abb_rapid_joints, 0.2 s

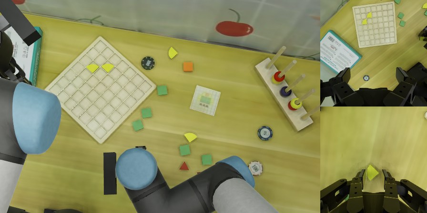R joints -144 -88 146 -148 -90 296, 181 66 29, 0 0 -100, 98 18 0, 31. L joints -188 -115 114 -89 -91 34, 325 314 331, 0 -2 -100, -67 -74 1, 85. Camera 138 15 1012, 23 3 -97, 13 -99 0
T_ROB_R: MoveAbsJ [-144.0,-88.0,146.4,-148.4,-90.2,295.7], vmax, fine, tool0;
T_ROB_R: g_MoveTo 31.4;
T_ROB_L: MoveAbsJ [-188.2,-115.3,114.3,-89.2,-91.1,34.1], vmax, fine, tool0;
T_ROB_L: g_MoveTo 84.9;

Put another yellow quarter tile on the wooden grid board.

T_ROB_R: MoveAbsJ [-144.0,-88.0,146.8,-148.7,-90.2,295.8], vmax, fine, tool0;
